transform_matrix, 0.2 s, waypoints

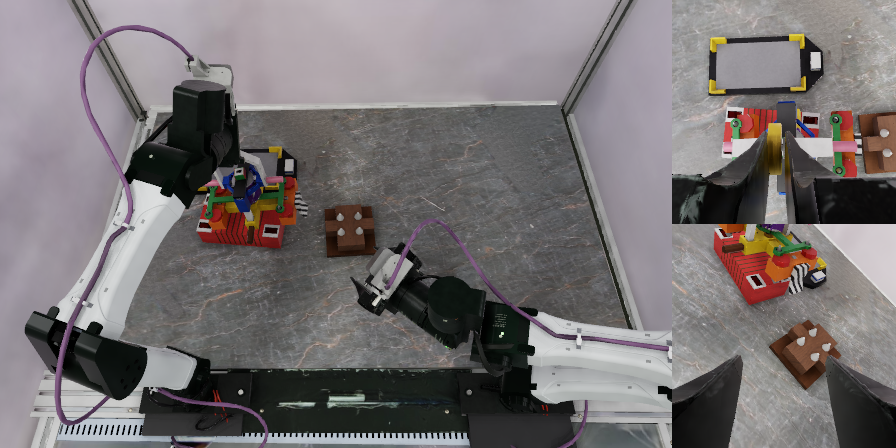R 164 -21 240, 67 73 -13, 73 -60 33, 60. L 372 221 314, 84 1 -54, -1 -100 -4, 9. Camera -172 6 956, 50 3 -86, 1 -100 -3
right matrix: -0.164 0.727 0.667 0.164 0.316 -0.602 0.733 -0.021 0.935 0.331 -0.131 0.240; gripper: 0.060
left matrix: 0.541 -0.009 0.841 0.372 -0.038 -0.999 0.014 0.221 0.840 -0.039 -0.541 0.314; gripper: 0.009

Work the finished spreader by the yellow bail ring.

right matrix: -0.163 0.726 0.669 0.164 0.317 -0.603 0.732 -0.021 0.934 0.331 -0.132 0.240
left matrix: 0.487 -0.121 0.865 0.388 -0.061 -0.993 -0.105 0.244 0.871 -0.001 -0.491 0.316; gripper: 0.000
